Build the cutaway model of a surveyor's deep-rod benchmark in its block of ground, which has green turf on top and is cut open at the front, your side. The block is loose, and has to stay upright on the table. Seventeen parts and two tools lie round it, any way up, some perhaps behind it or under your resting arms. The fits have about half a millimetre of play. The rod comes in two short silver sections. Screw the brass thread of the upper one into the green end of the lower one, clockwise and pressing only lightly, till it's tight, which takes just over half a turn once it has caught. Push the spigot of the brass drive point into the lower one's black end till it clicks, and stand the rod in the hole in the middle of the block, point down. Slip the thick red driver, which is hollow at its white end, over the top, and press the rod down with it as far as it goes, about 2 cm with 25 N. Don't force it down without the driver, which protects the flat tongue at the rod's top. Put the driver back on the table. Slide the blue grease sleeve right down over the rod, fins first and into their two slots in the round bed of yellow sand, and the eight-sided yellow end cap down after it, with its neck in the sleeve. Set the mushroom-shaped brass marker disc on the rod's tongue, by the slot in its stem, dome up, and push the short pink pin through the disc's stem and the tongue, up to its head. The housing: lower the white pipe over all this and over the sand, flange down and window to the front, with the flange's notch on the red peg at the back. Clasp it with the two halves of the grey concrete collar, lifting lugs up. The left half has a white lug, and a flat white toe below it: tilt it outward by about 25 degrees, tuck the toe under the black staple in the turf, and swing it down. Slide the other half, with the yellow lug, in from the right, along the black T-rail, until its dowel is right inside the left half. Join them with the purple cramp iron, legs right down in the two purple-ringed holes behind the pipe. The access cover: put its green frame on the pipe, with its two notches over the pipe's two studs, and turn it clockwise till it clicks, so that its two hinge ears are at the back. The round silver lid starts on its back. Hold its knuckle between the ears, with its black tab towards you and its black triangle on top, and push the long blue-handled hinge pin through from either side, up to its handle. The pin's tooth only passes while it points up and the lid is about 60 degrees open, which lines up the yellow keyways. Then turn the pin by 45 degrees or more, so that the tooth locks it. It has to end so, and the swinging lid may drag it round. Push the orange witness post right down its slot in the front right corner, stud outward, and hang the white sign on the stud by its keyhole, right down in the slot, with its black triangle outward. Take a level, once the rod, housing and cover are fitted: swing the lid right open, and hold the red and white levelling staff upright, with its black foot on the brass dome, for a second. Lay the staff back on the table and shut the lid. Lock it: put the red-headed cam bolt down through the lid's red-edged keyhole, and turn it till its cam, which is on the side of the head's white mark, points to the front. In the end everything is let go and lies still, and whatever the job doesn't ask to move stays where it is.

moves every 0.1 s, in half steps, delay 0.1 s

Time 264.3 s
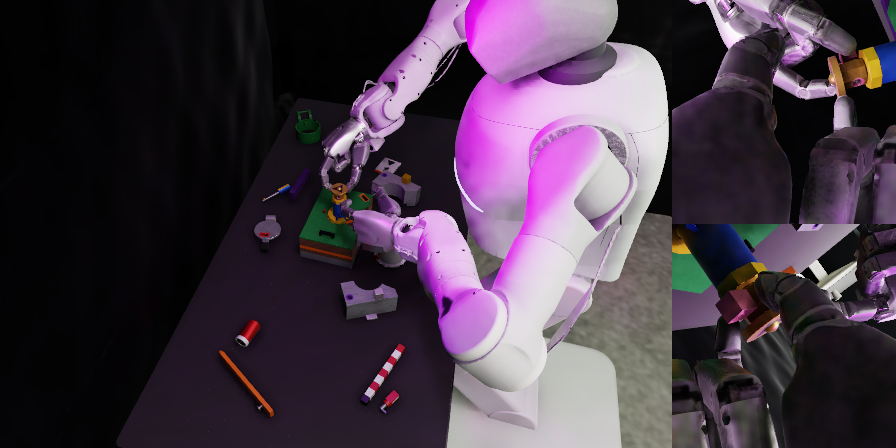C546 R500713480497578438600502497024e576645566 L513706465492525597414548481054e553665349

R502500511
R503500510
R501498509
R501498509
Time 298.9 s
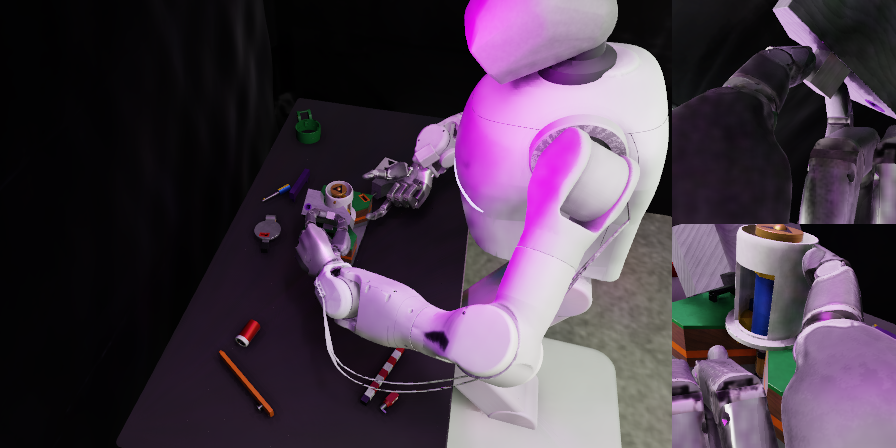C546 R519717479421471447490419558081e634694542 L495711456528522593404500529017e558678355

L502516501
L501516503
L500510500e511518511
L501502503493502502490e511508500
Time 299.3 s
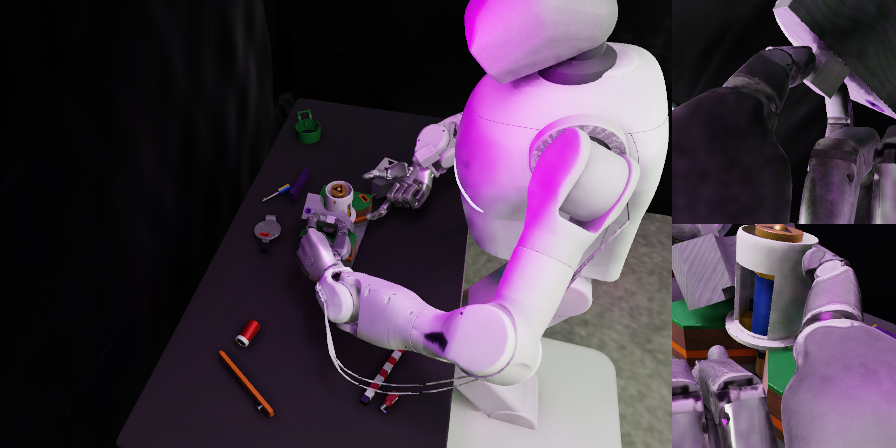C546 R519717479421471447490419558081e634694542 L495714456528521594404500529017e558680356

L502498505485500505490
L502496505480500507490
L502498505479500505490
L502498507478500507490
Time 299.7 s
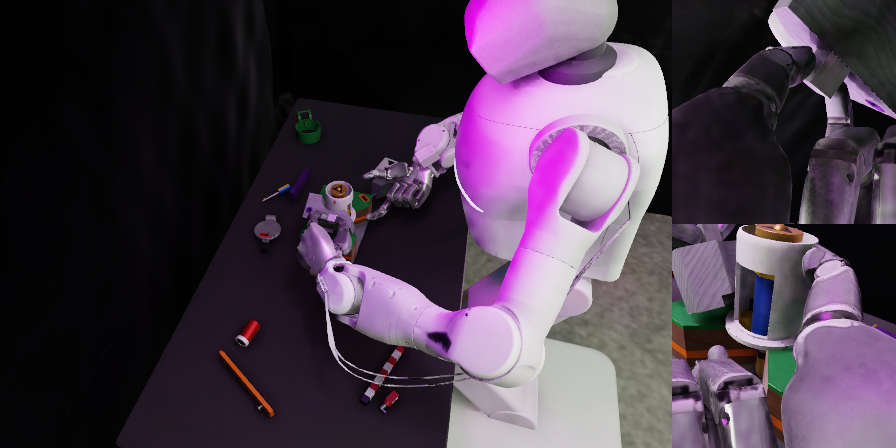C546 R519717479421471447490419558081e634694542 L496714457527533590404500529017e559679355

L503500510478500507490
L501500509480500507490
L502500507481502506490
L503500503488500504490
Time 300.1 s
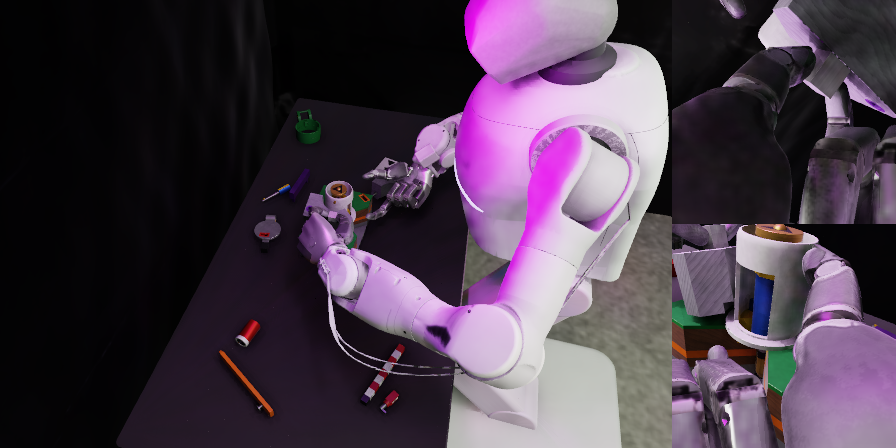C546 R519717479421471447490419558081e634694542 L496714459525548584404500529017e558676353

L503500503490500505490
L502502505486500503490
L500500506486500503490
L502500505488500504490
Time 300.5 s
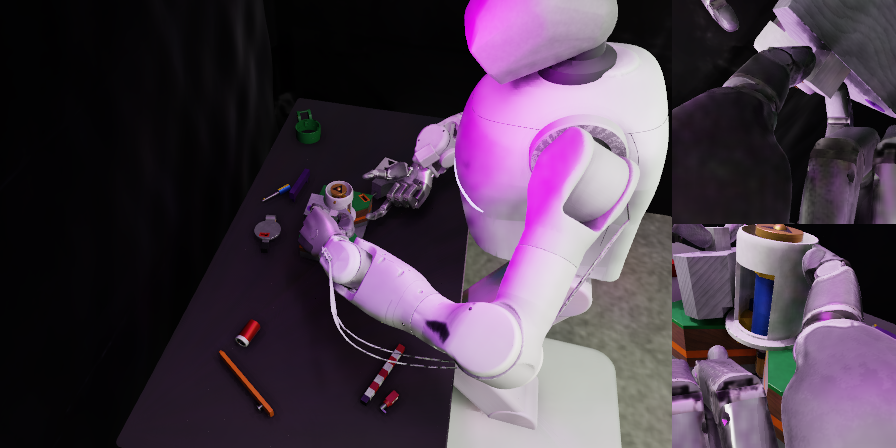C546 R519717479421471447490419558081e634694542 L496714460524556579404500529017e557674352

L502502505485500505490
L502504505485500505490
L502502505490500505490
L502502505490502503490
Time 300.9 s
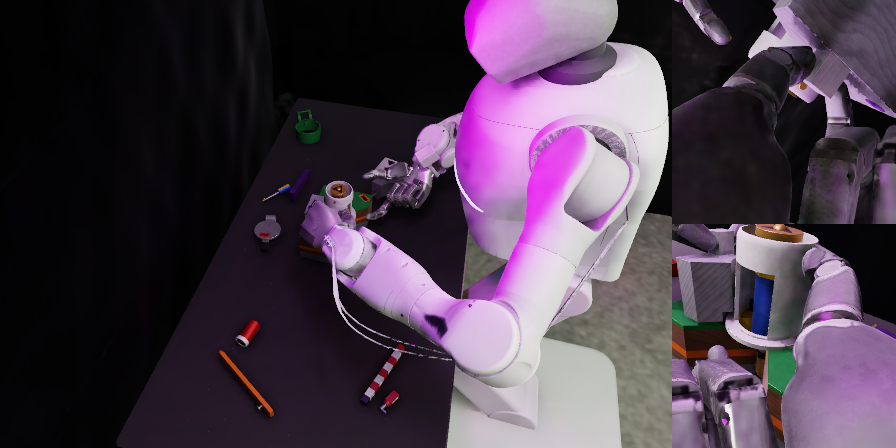C546 R519717479421471447490419558081e634694542 L497715462521565573404499529017e556673352

L500502504493502502490
L500504504493500502490
L502504505490500503490
L503504503493500502490
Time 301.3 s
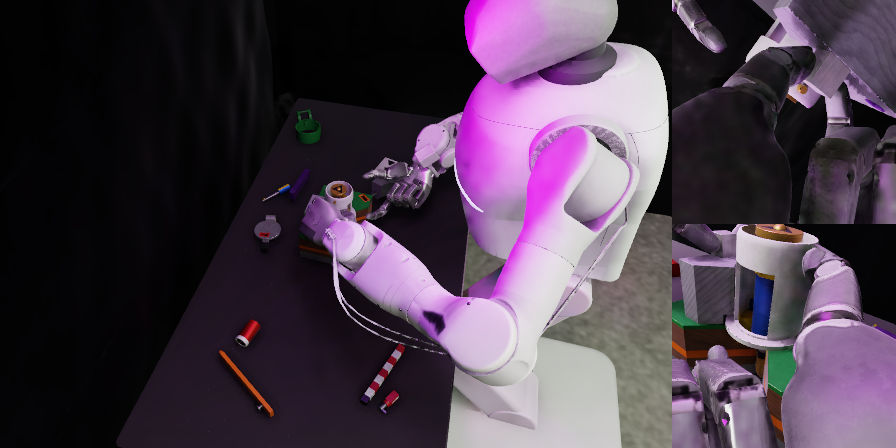C546 R519717479421471447490419558081e634694542 L497715463521569569404499530017e555673353

hold
hold
hold
L500502500500500500514
L500502500500500500506
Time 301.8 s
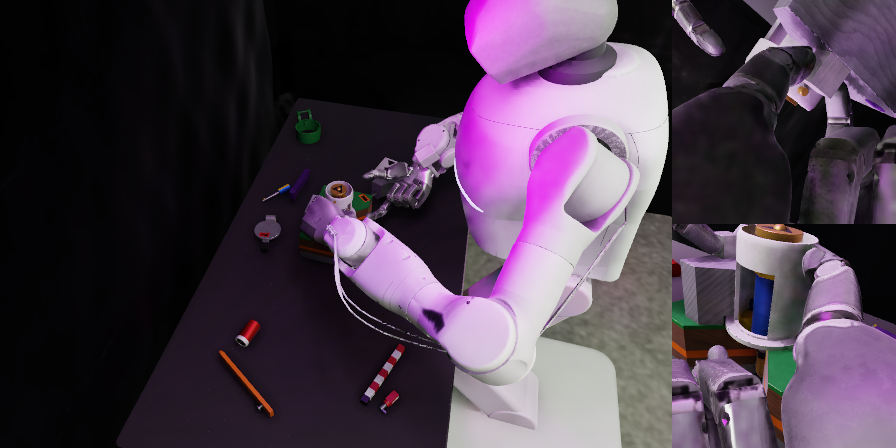C546 R519717479421471447490419558081e634694542 L497715463520571568404499530017e554673353

hold
hold
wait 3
L500500500500500500512
L500500500500500500512
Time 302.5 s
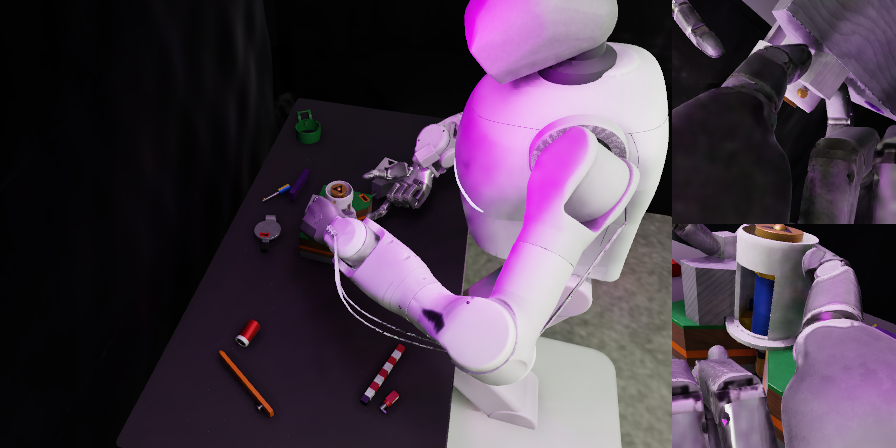C546 R519717479421471447490419558081e634694542 L497715463520571568404499530023e554673353

L500498500500500500506
hold
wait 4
L498494489500500500509
L497486480500500500509
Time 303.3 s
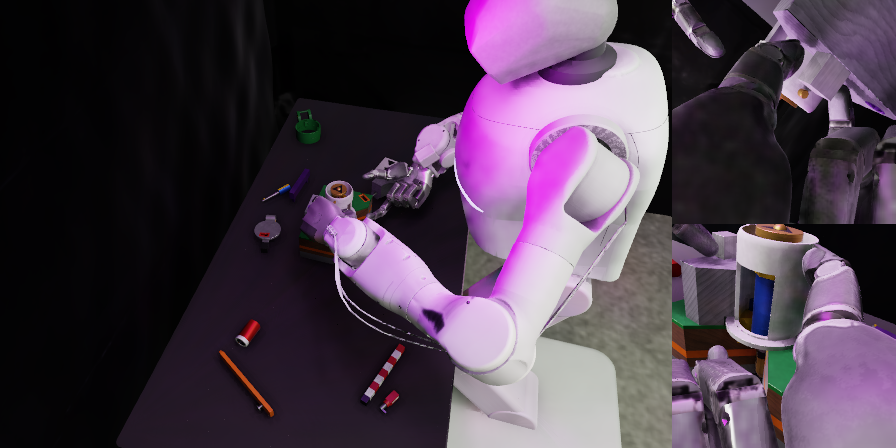C546 R519717479421471447490419558081e634694542 L497715462520571568404499530034e555672352

L496482477500500500505
L498482478
L499488485
L500496494
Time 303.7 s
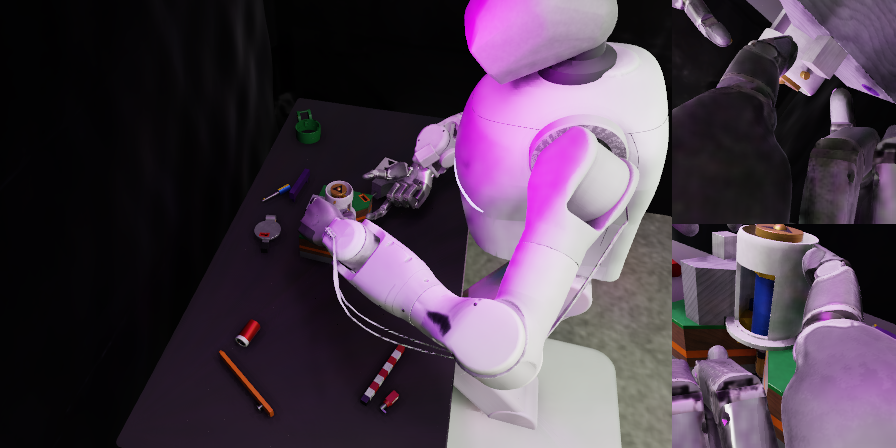C546 R519717479421471447490419558081e634694542 L497712458520571568404499529038e556670350

hold
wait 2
L501490509498502499500e494500504
L508466531494508500500e480498514
L519438557491518501500e460492526
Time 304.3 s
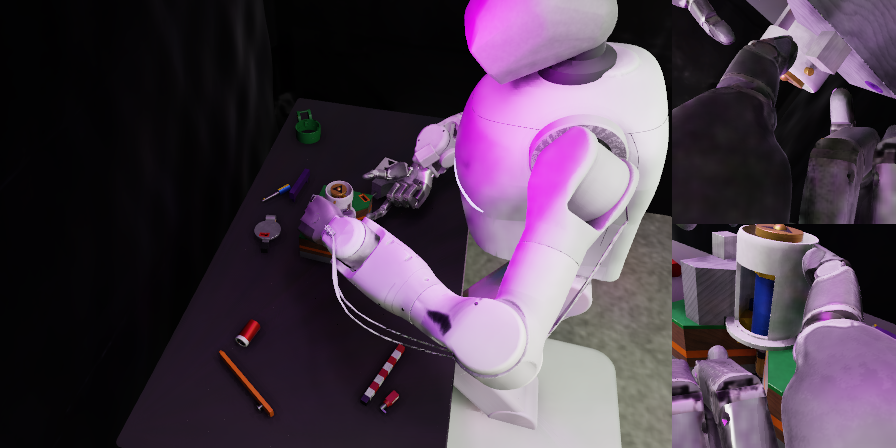C546 R519717479421471447490419558081e634694542 L497709460522572566405500531038e554669351

L531418570483526504500e446484535
L541410567477528510500e439476541
L548412555473528515500e439466541
L545424539471526519500e445462539
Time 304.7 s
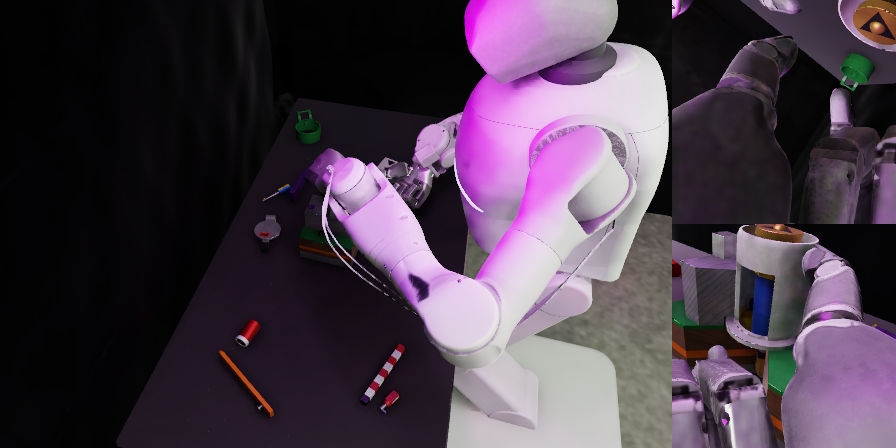C546 R519717479421471447490419558081e634694542 L505693473529581550412502548038e544665357

L536442522475522520500e458464531
L522466510484514513500e476476519
L507488503494504504500e491492507
hold
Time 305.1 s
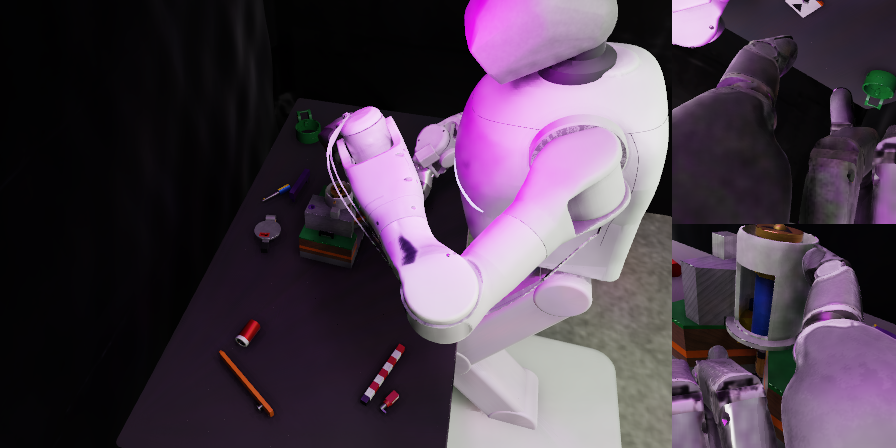C546 R519717479421471447490419558081e634694542 L511683477525591534419500559038e536659363

hold
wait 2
L503510503494504504500e495500507
L511536511481512516500e484498524
L517562517467520530500e473496543
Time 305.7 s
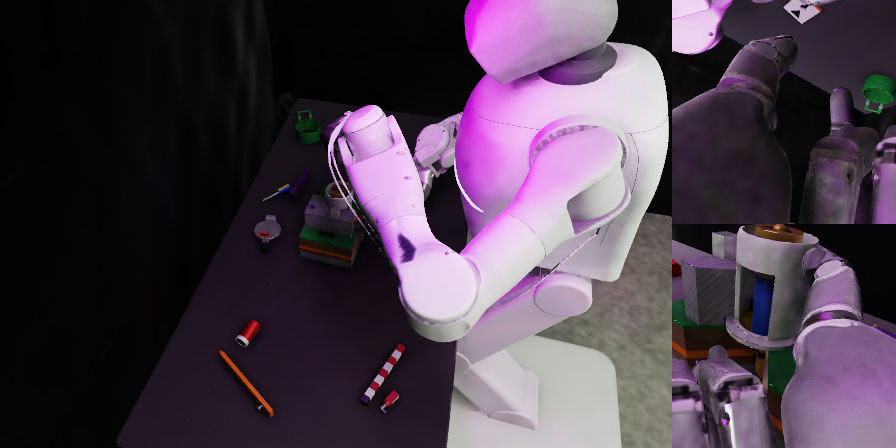C546 R519717479421471447490419558081e634694542 L512685477523593529421500561038e535659365

L516572519458524542500e465492557
L511564517457526546500e466488560
L504546512465522540500e473488554
L499526508479514526500e483492532
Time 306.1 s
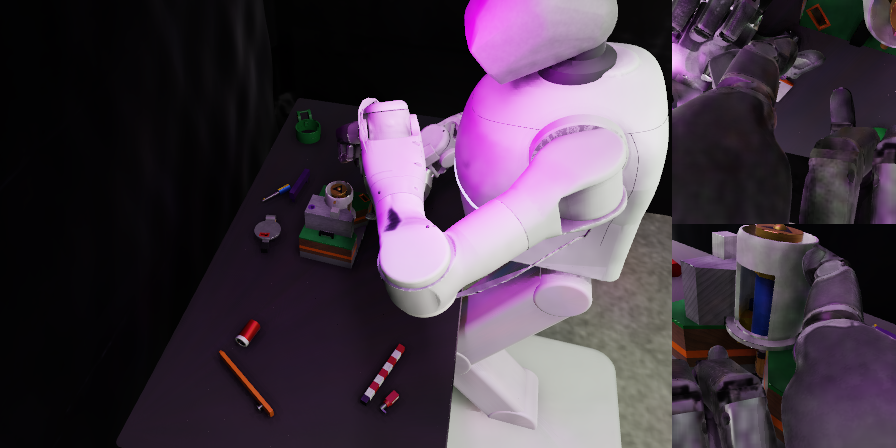C546 R519717479421471447490419558081e634694542 L514699481496600499433498574038e529657375

L499510504491506512500e495496513
hold
hold
hold
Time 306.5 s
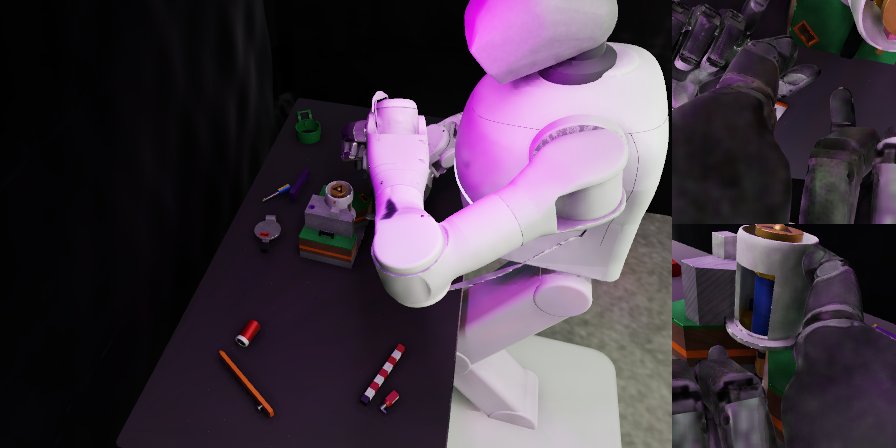C546 R519717479421471447490419558081e636692543 L514701481487599493436498577038e527656379

hold
R514492509e517492506
R548476525504502500500e550468521
R573462528508502501500e569448533
R559468518508500501500e554454527
R525488507e521480512
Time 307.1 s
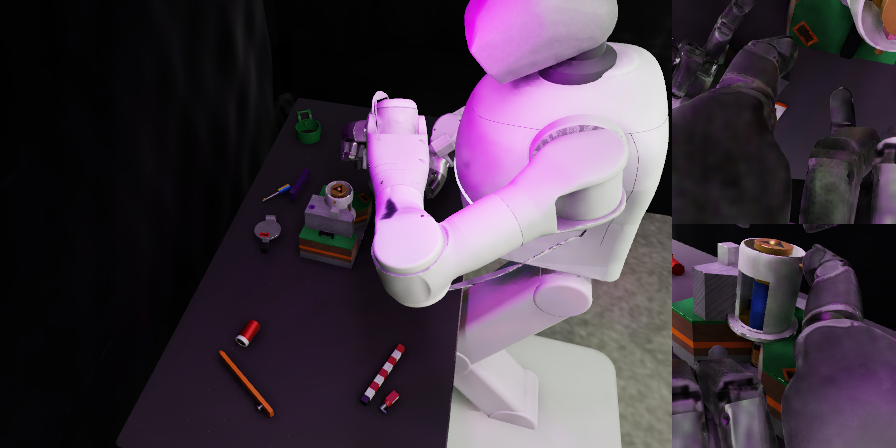C546 R529711483420473446491417555081e643687546 L514701481487599492436497577038e527656379

R506498502
hold
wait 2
R489502513510498502500e487498512
R458502548538492506500e458490537
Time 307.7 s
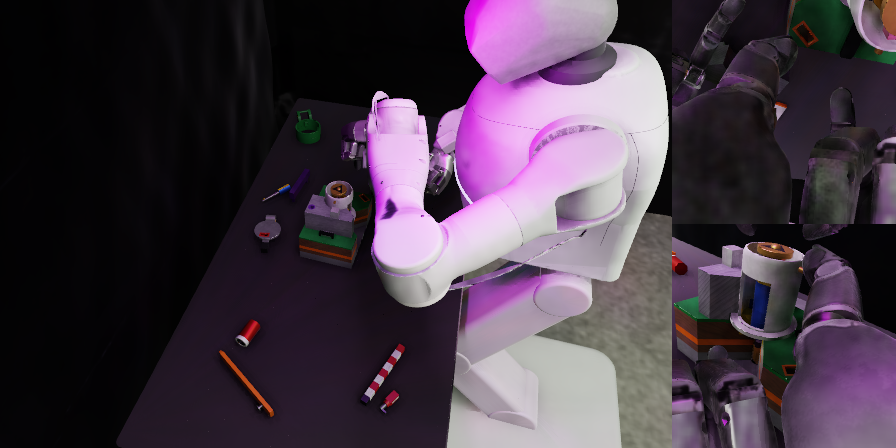C546 R531711484421474445491416553081e644685549 L514701481487599492436497577038e527656379

R425490596569492511500e432476562
R406466633582502514500e424460571
R411446639575510516500e435454563
R438452601549510512500e459466540
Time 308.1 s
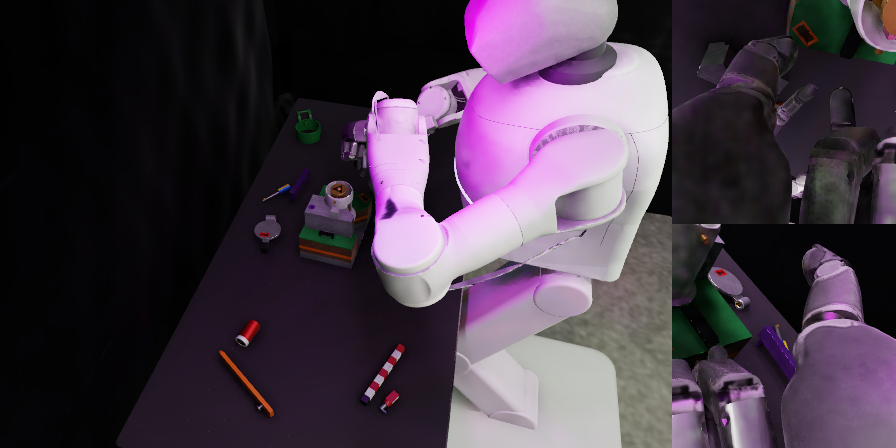C546 R515706506422498437498400506081e632680560 L514701481487599492436497577038e527656379

R476478540519504505500e484486515
R495496507
hold
hold
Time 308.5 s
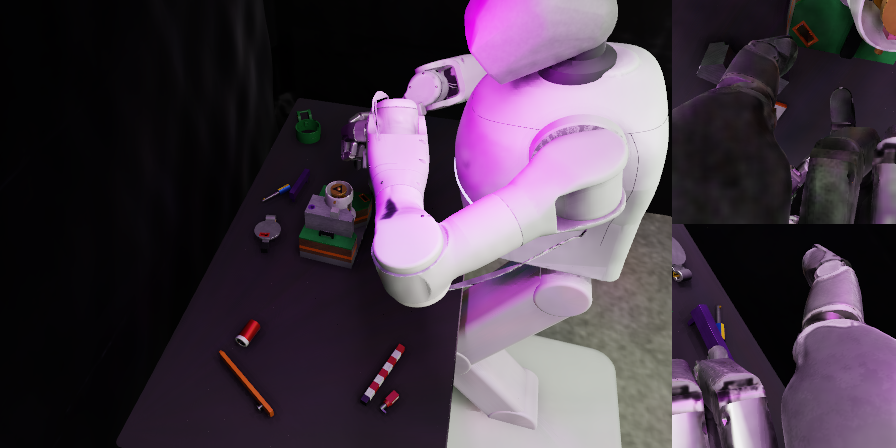C546 R509702515420504440502400491081e628676564 L514701481487599492436497577038e527656379

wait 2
R501504503503502499500e502500501
R504512512510502502500e504498500
R505524526519504505500e510494502
R507534539529506507500e514492503
R512540547537506510500e518488505
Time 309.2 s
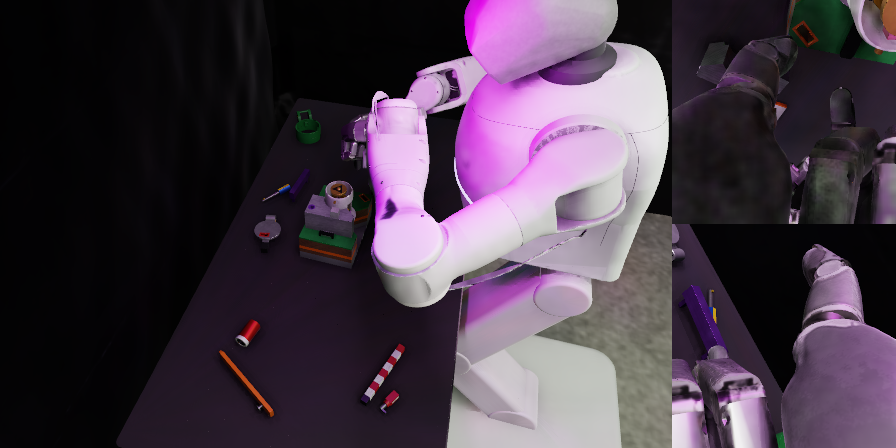C546 R510706519419508442504402480081e630675564 L514701481487599492436497577038e527656379

R518542549543504510500e522486504
R525542548549498512500e522484504
R530538546554494516500e523480507
R533534536557490518500e523478507
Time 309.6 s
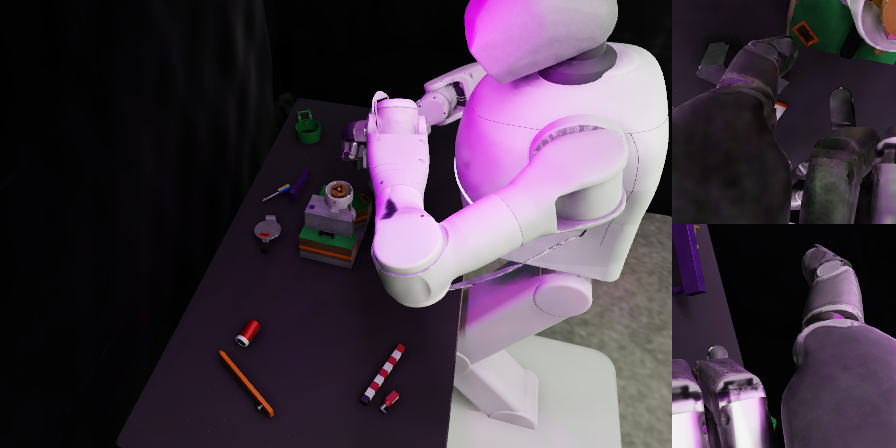C546 R514714529417520448513416448081e634672565 L514701481487599492436497577038e527656379

R540530524557486518500e521478506
R545528511556480517500e521476506
R550526498556472517500e521474508
R554524482552468516500e519474507
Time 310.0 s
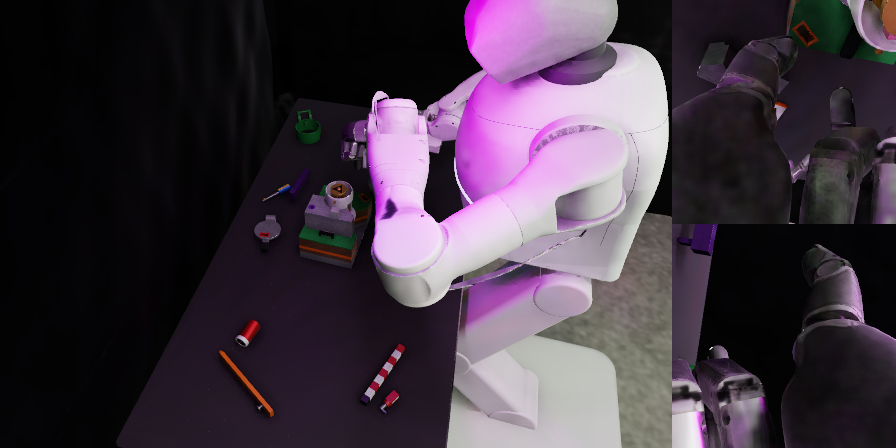C546 R523721533420531448532448421081e639667567 L514701481487599492436497577038e527656379

R559524469547464516500e517476506
R564522460541462516500e515476506
R566522455536462512500e512476507
R566522455531462510500e509480505
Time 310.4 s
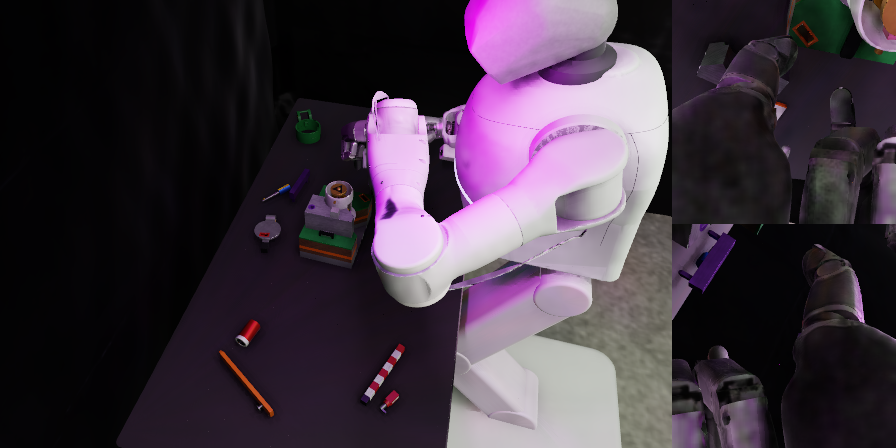C546 R536726526431541440559482421081e642662568 L514701481487599492436497577038e527656379

R561520459524466509500e507482505
R552518464519472507500e505486504
R540514474513478505500e503490503
R525508486506488502500e502492501
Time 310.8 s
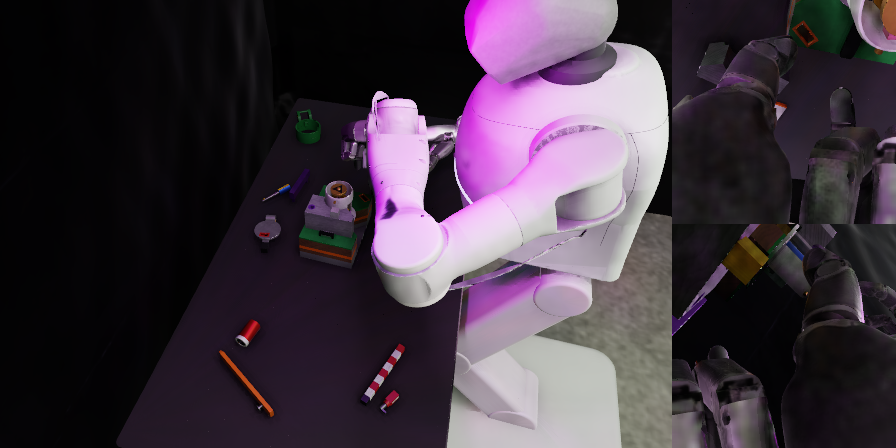C546 R549730518445549432577500437081e643659569 L514701481487599492436497577038e527656379

R510502495e502496501
hold
hold
hold
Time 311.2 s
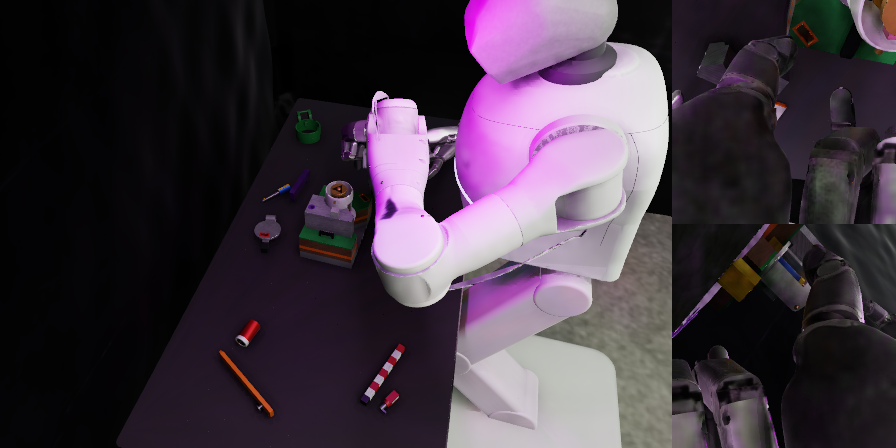C546 R550730517446549432578500438081e643658569 L514701481487599492436497577038e527656379

hold
R497500497500498500484
R496502494500498500484
R494504493500500500476
R493504495500500500484
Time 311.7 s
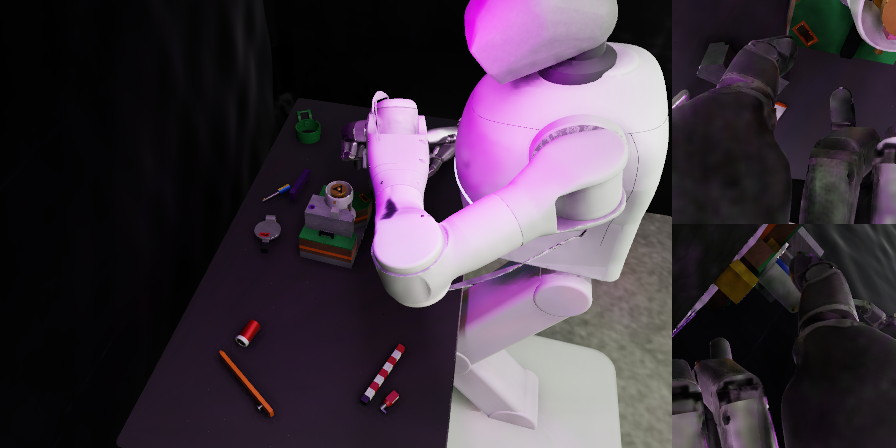C546 R549730516446549431579500439061e644659568 L514701481487599492436497577038e527656379

R493504495500500500477e514514486
R494504493501500498485e516516485
R491506490501500498493
R485506488
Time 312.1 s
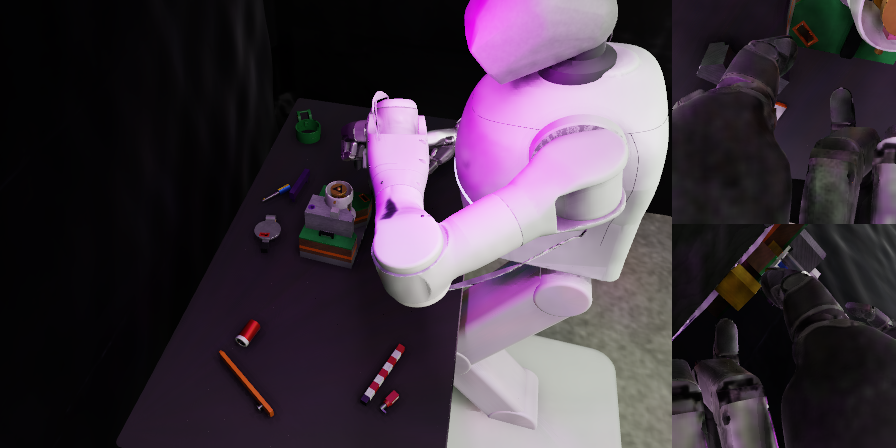C546 R548731515447549431579500439032e645662566 L514701481487599492436497577038e527656379

R485506488
R489506489
R489508489
R489508489e506522483
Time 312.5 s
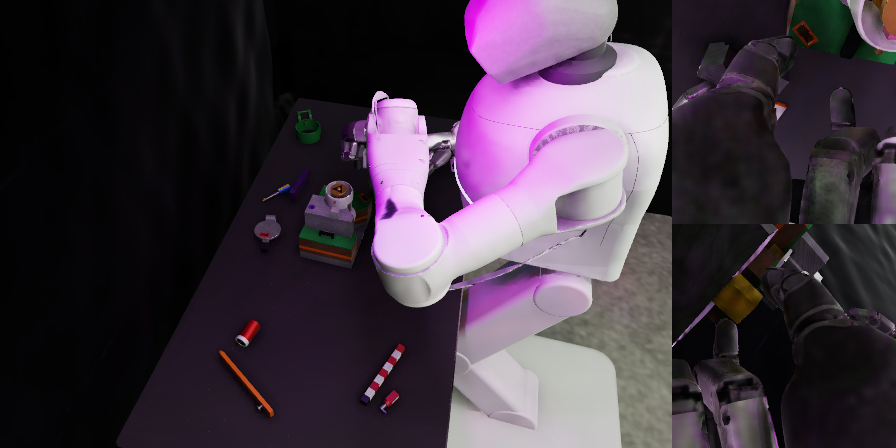C546 R545732512447549431579500439032e645666564 L514701481487599492436497577038e527656379

R492504493e508516486
R499502497500500500490
R500500500500500500490
R500500500500500500494
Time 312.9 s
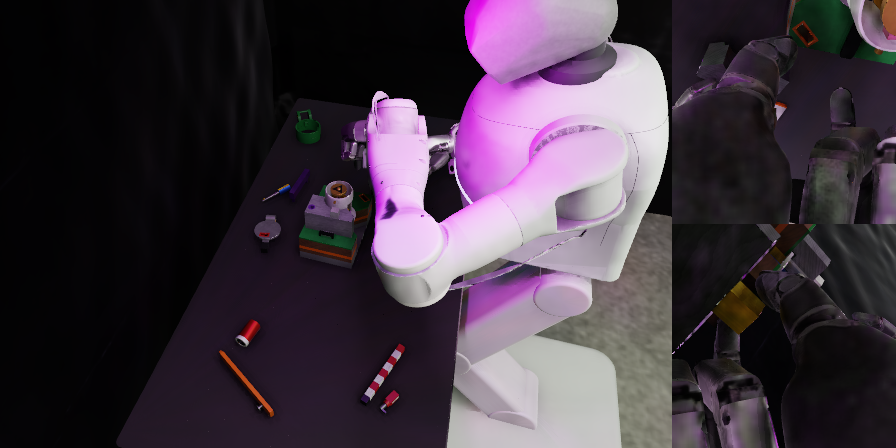C546 R544733511447549431579500439022e646669562 L514701481487599492436497577038e527656379

hold
R500502500500500500480
R500500500500500500481
R500500500500500500486
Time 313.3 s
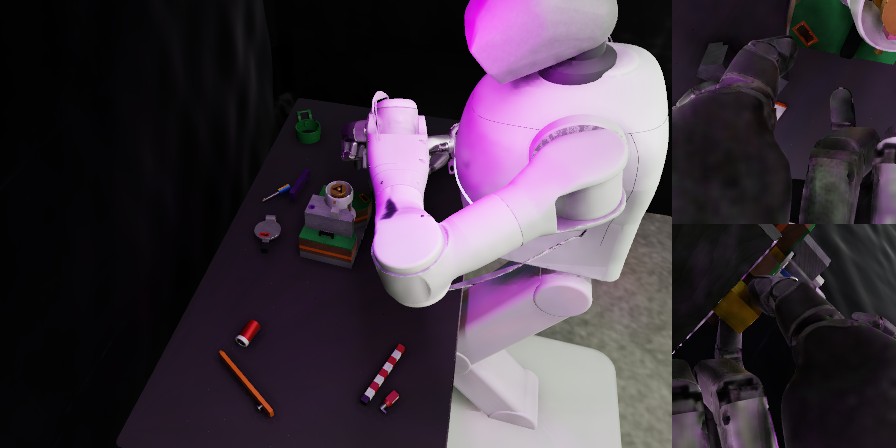C546 R544733511447549431579501439016e646668562 L514701481487599492436497577038e527656379

R500500500500500500486
R500500500500500500486
R500488500
R500476500
R499472502
R499472502
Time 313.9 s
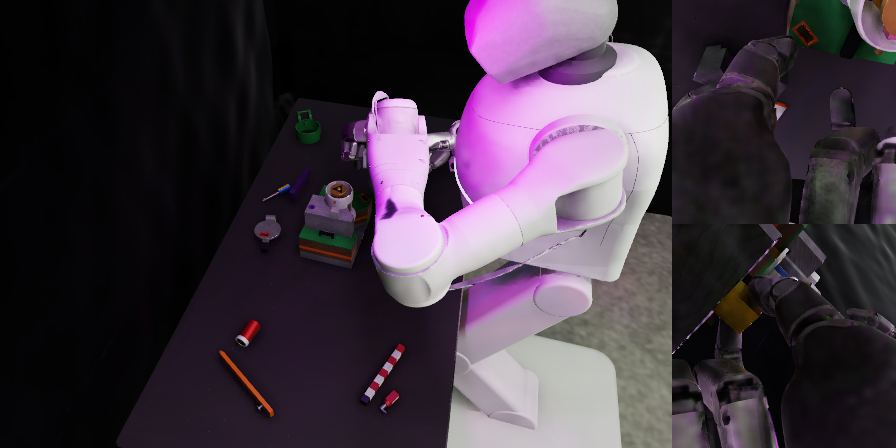C546 R544730511447550431579500439016e646666564 L514701481487599492436497577038e527656379

R499482502
R499494502
hold
hold
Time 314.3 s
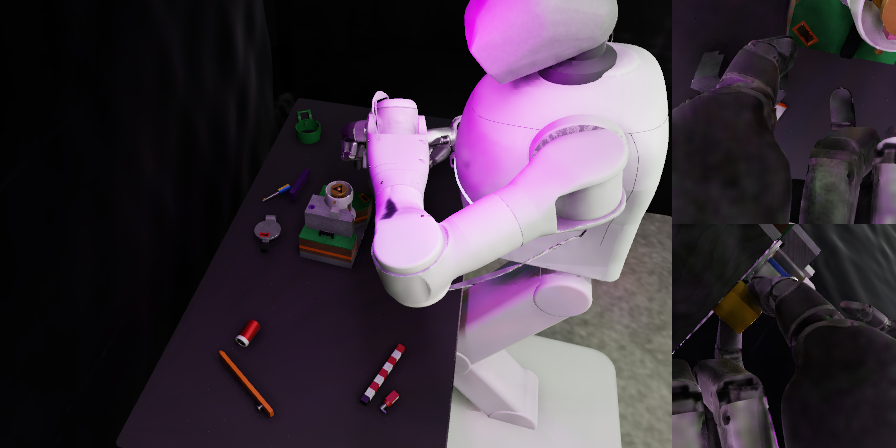C546 R544727511447549431579500439016e645665565 L514701481487599492436497577038e527656379

hold
L499500497
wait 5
R489496500498498499490e496504500
R463488503498496499490e485514499
R430476505500492500490e473528498
R405462507497490501490e458536497
R395448507497488501490e447538499
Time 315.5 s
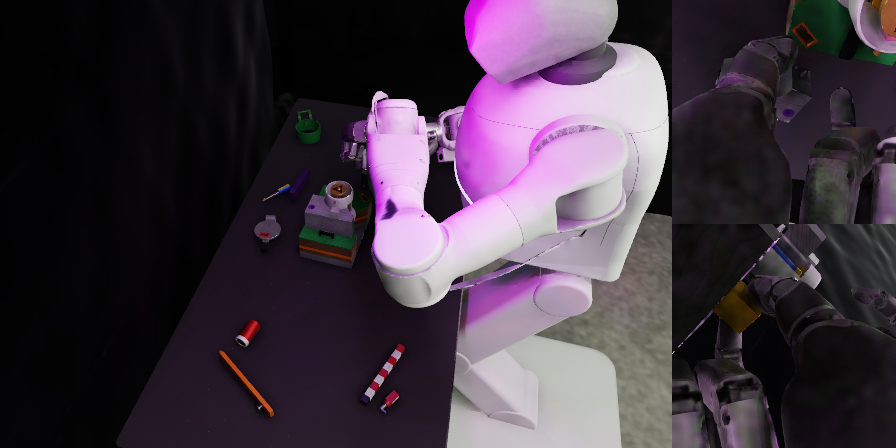C546 R533724512450549429582499443016e641668565 L514701481487599492436497577038e527656378

R398436504500484500490e442534499
R410432500501486503490e442528499
R432440500501488503490e451518499
R460462498500492500490e470510499
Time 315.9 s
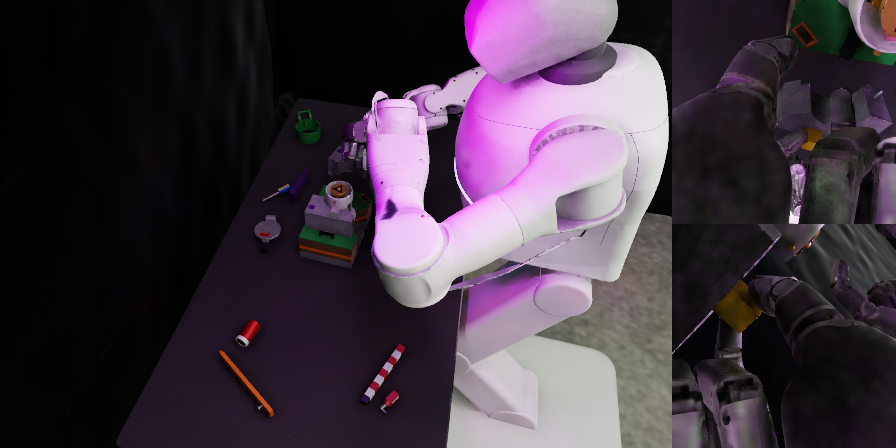C546 R513711513457549424587500451016e630674565 L514701481487599492436497577038e527656378

R485484499e487504499
hold
hold
hold
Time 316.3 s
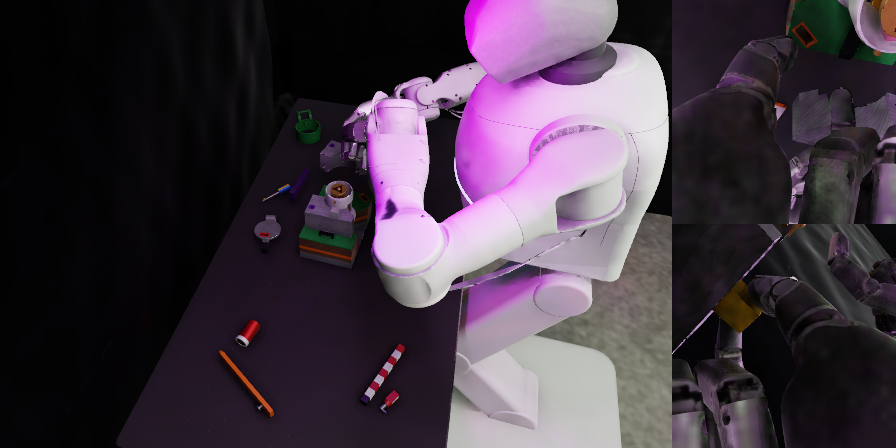C546 R510707513459549423588500453016e626675565 L514701481487599492436497577038e527656378

hold
R500508483500488500490e487506499
R504522450502468501490e463514497
R505522446502464501490e458512497
R502510473500482500490e477506498
R498500495
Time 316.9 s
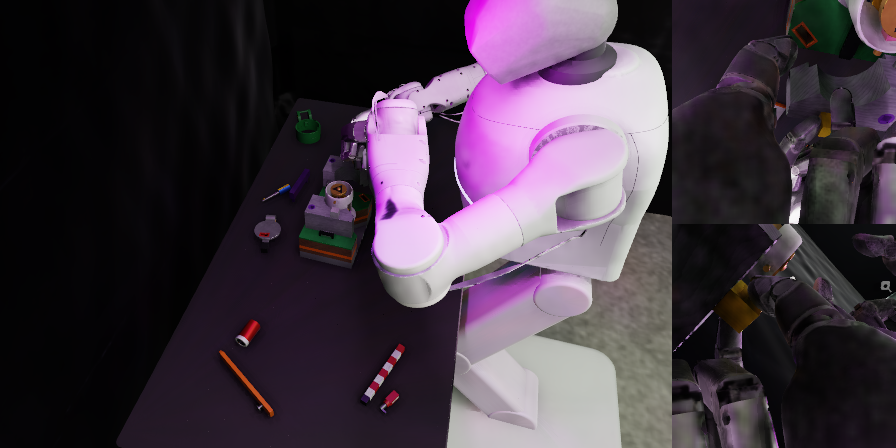C546 R511711505474549417595500470016e621677565 L514701481487599492436497577038e527656378

hold
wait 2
R500508496499500502490
R498514493497500503490
R496512494495500502490
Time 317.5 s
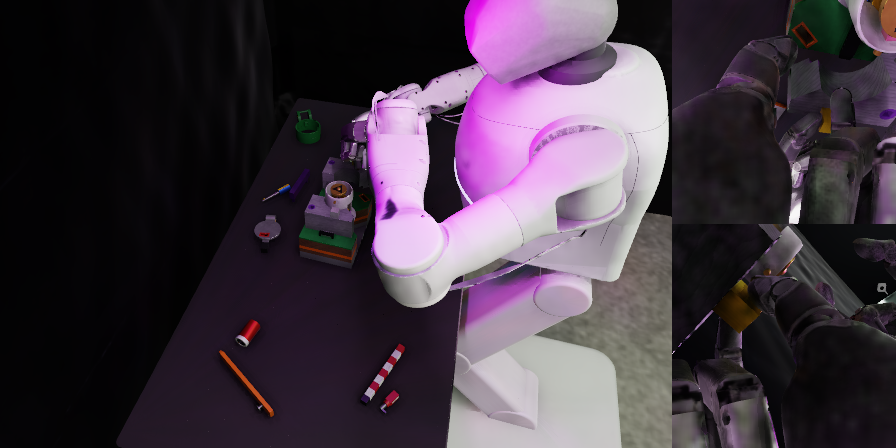C546 R510712504474548416596500471016e621678564 L514701481487599492436497577038e527656378

R496510494
R498508495497502501490
R498506495
R498506493
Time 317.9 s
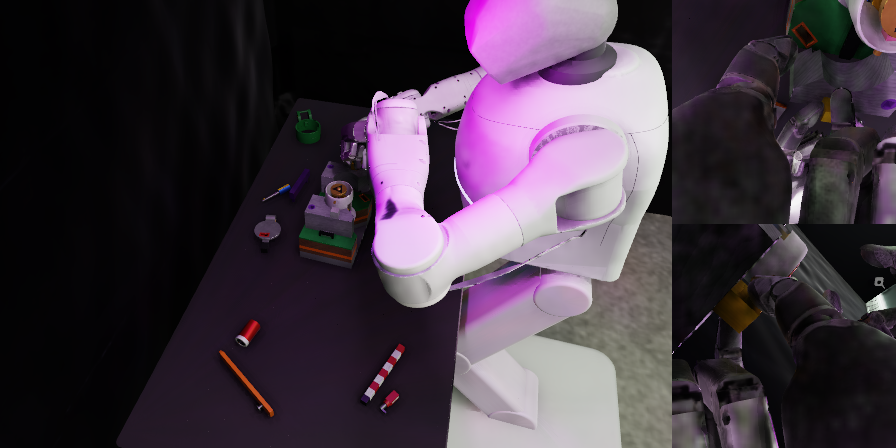C546 R510714503473546415595500470016e620680562 L514701481487599492436497577038e527656378

R498504493
R498502493
R496500494
R496500494
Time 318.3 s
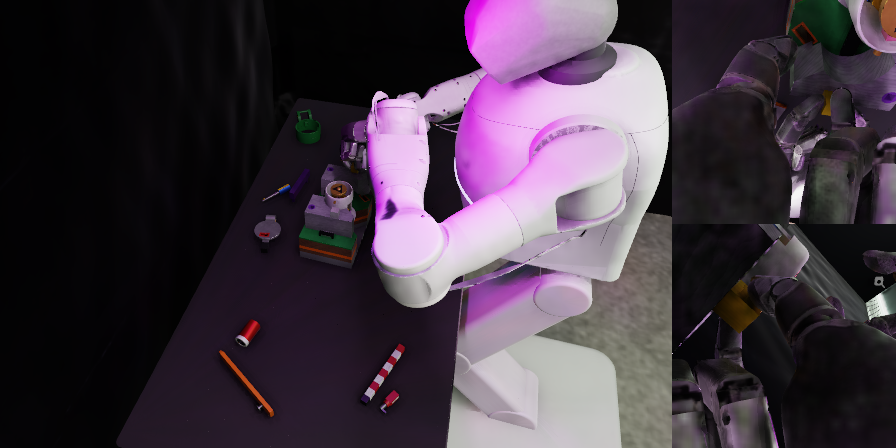C546 R510715501473546415595500470016e620681561 L514701481487599492436497577038e527656378

R498500495
R501500496
R503500497
R504500495
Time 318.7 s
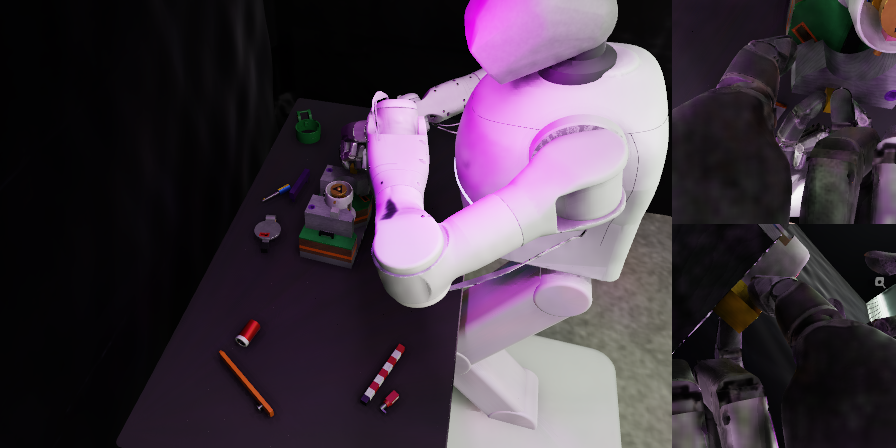C546 R509715500473546415595501470016e619681561 L514701481487599492436497577038e527656378

R504500495
R501500496
R500500496
R498500493
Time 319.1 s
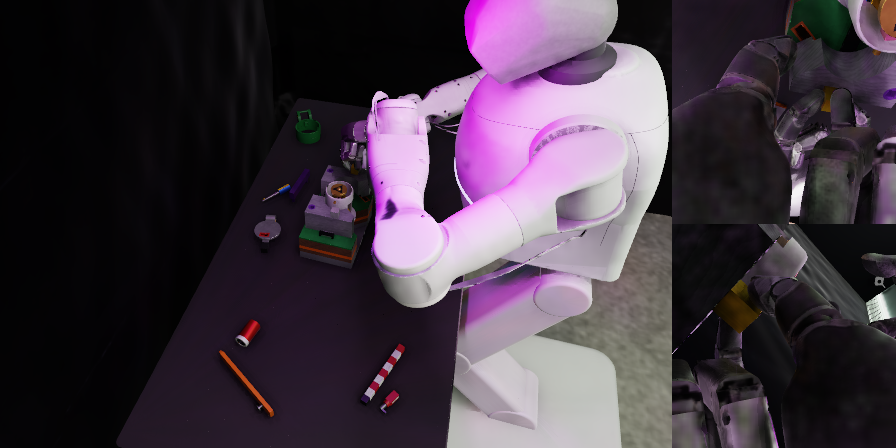C546 R510715500473546416595501470016e620681561 L514701481487599492436497577038e527656378

R497500492
R497500492
R498500495502498501490
hold
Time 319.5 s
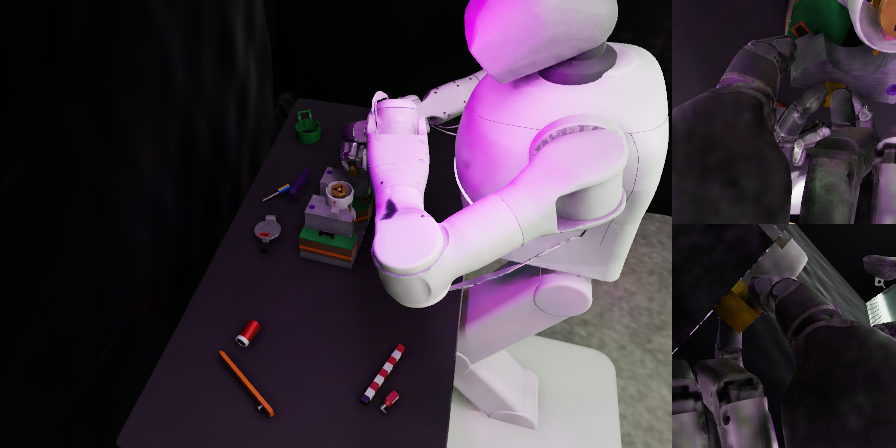C546 R509715498473546415595501470016e619682561 L514701481487599492436497577038e527656378

hold
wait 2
L496498500506496496500e505506493
L481494504518486486500e513520482
L461488502533474474500e525534467
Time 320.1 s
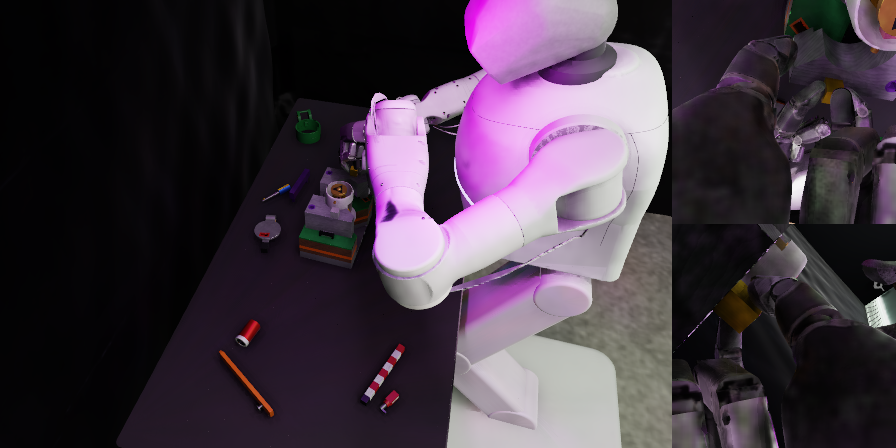C546 R509715498474547416596501471016e619682561 L513700482490599496434496575038e529658377

L435484490546464468500e539542453
L409482470551456468500e549544444
L390482445551450472500e556540444
L385482424548450480500e557532445
